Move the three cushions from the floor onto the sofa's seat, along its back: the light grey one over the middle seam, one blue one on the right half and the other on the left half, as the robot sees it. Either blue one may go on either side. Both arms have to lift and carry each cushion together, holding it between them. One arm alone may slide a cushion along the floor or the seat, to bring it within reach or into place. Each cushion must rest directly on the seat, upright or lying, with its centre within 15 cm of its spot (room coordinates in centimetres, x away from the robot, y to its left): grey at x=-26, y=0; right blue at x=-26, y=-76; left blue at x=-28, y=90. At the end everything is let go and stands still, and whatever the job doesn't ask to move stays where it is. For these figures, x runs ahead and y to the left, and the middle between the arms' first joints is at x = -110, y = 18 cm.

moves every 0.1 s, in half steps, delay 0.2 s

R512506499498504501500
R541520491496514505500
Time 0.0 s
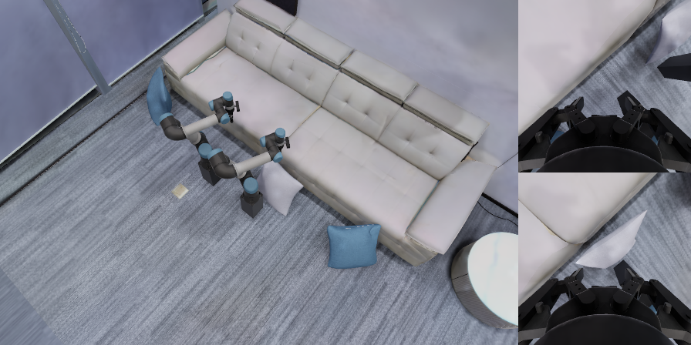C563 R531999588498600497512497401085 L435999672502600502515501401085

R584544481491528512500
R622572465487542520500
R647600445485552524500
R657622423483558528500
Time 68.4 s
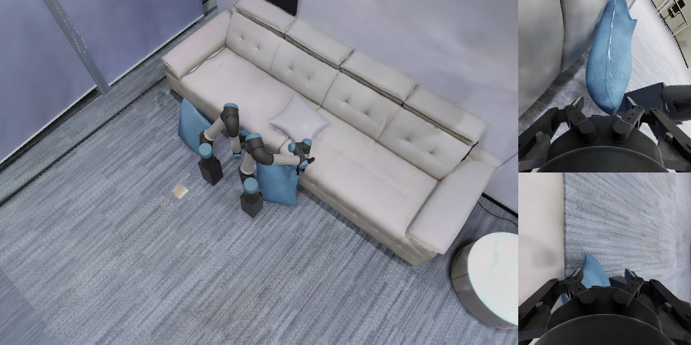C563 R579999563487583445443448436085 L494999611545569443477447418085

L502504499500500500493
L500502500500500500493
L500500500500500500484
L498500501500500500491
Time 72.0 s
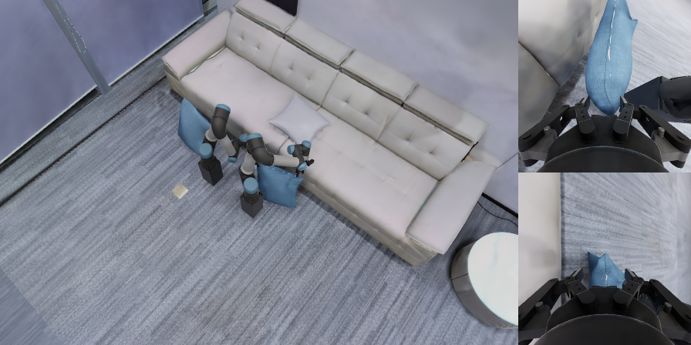C563 R578999560487583446443449436085 L496999598546578458465472411059

R499518483502500499500
R499518486
R499514486
R500512487
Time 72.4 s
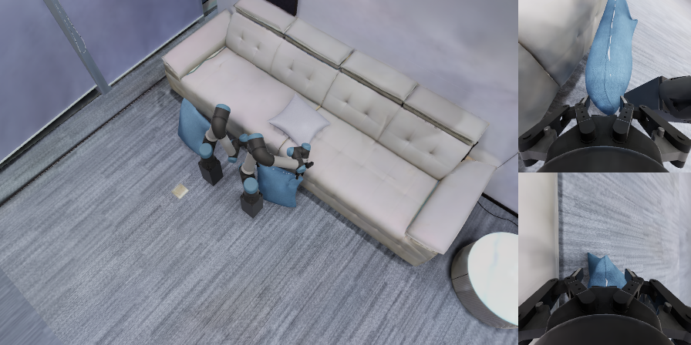C563 R577999557487583446443450435085 L496999598546578458465472411059

R500512487
R500512490
R500510490
R501508492
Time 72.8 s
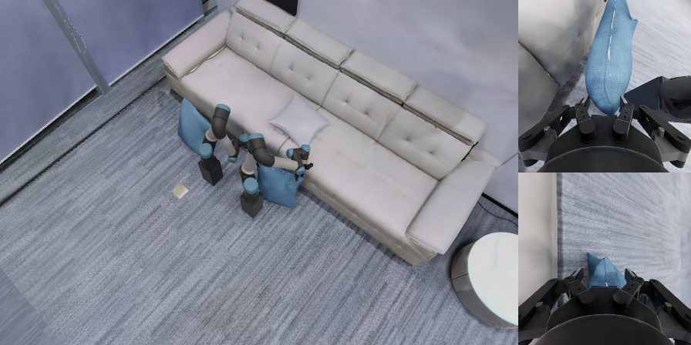C563 R577999555487584447443450435085 L496999598546578458465472411059

R501508492
R501508492
R501506492
R501506492
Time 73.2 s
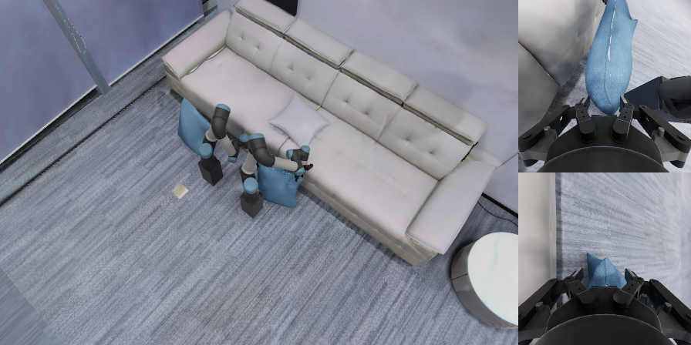C563 R577999555487584447443450435085 L496999598546578458465472411059

R501506492
R501506494
R501504494
R501504494
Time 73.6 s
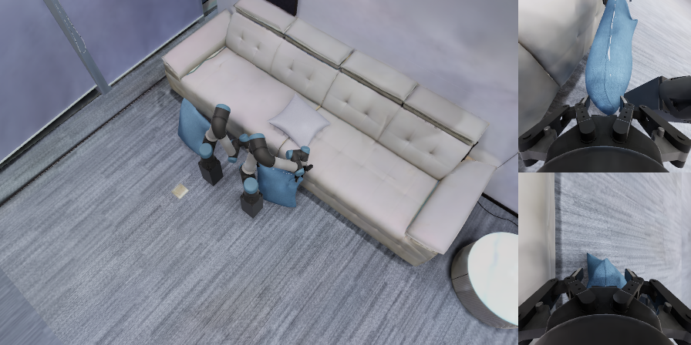C563 R576999554487584447443450435085 L496999598546578458465472411059

R502504493
R502504493
R502504493
R501504494
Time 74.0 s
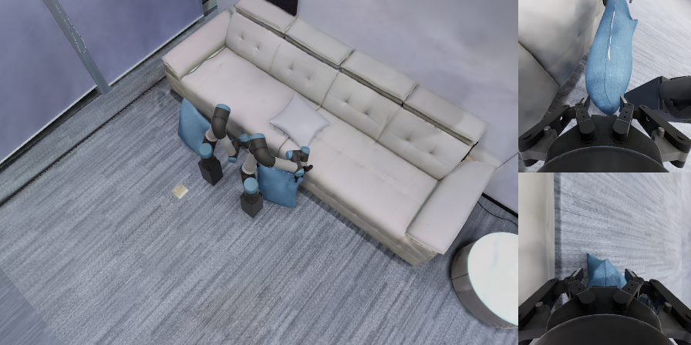C563 R576999553487584447443450435085 L496999598546578458465472411059

R501504494
R501502494500502500488
R501502494500502500488
R502500496500500500479
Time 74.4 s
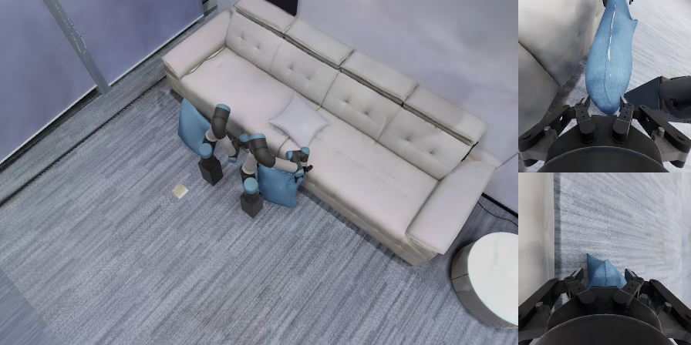C563 R576999553487584447443450435085 L496999598546578458465472411059

R502500499502500499490
R502498499502500499482
R502498499500502500486
R503498500500502500475
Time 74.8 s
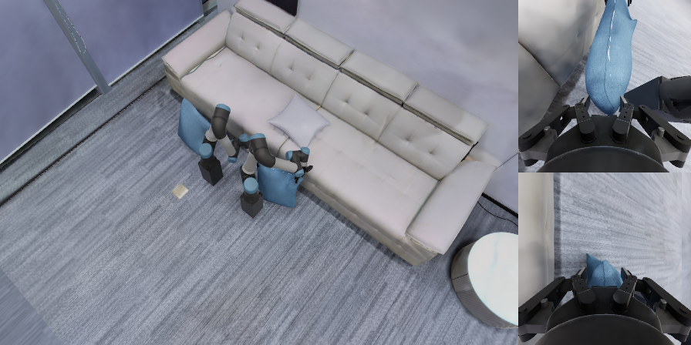C563 R576999553487584447443450435069 L496999598546578458465472411058

R501498502500502500475
R501498502502500499460
R501498502502500499460
R503498500502500499460
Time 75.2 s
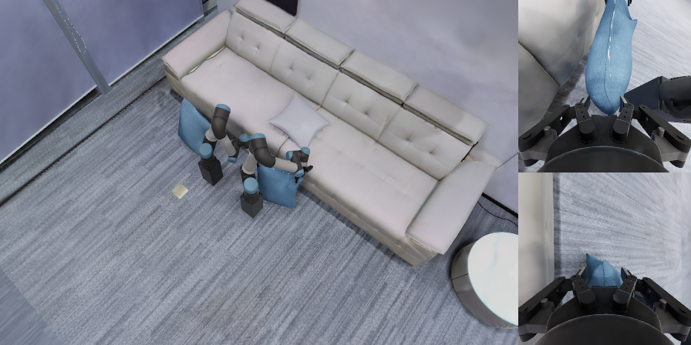C563 R576999553487583447443450435068 L496999598546578458465472411059

hold
hold
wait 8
R510464497502504499490 L515466503503504500490
R519428495502506499490 L527430509503506500490
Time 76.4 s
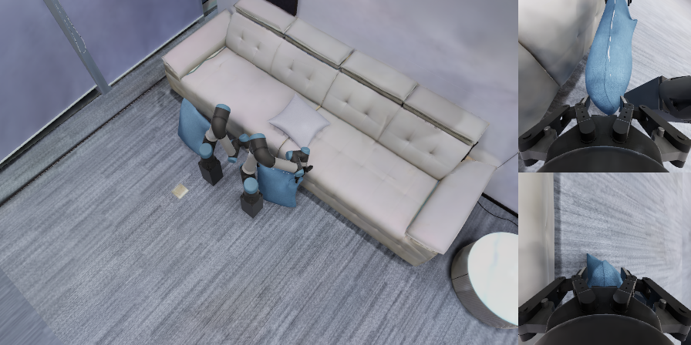C563 R576999553487584447443450435068 L496999598546578458465472411059

R531392494502508499490 L544392514503508498490
R532384493502508499490 L547382515500508497490
R535376493503510498490 L551374517502510496490
R534376492503510498490 L551374517503510498490
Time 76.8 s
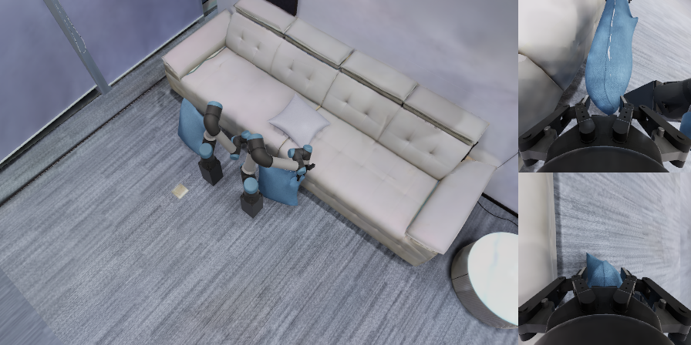C563 R580999552485584448440451437067 L501999600544579457462473411058

R534378492503510498490 L553374517503510498490
R534378492503510498490 L552372516502510499490
R532378493503510498490 L552372516500510497490
R531376494503510498490 L552370516502510496490
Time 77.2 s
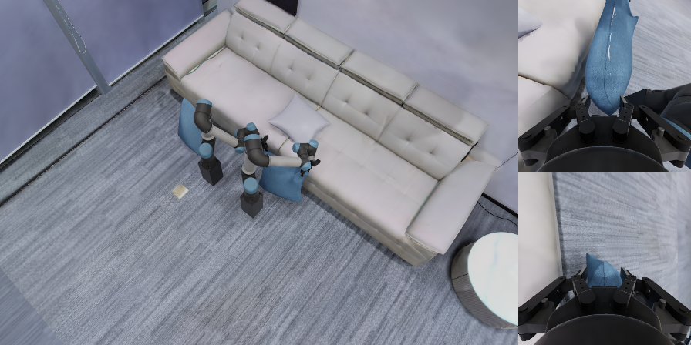C563 R586999551483585451436452440067 L510999603542580456456475414058

R530378493503510498490 L552372516502510496490
R530378493503510498490 L552370516502510496490
R530380493503510498490 L551370514502508496490
R531380494502510499490 L551370514502508496490
